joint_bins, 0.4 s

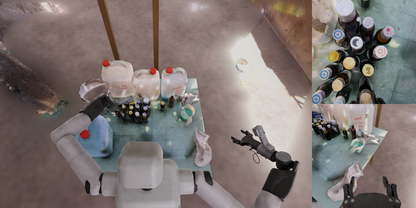R joints -74 48 83 -97 47 19 73, 264 -522 300, 70 42 -58, 51 -86 -2, 70. L joints -90 44 112 -77 -45 39 -49, 502 218 106, 8 -21 -97, -94 -35 0, 28. Camera -81 -38 1298, 49 0 -87, -1 -100 -1

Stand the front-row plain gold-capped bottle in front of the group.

128 128 128 128 128 128 128 255 123 136 122 96 119 151 142 0
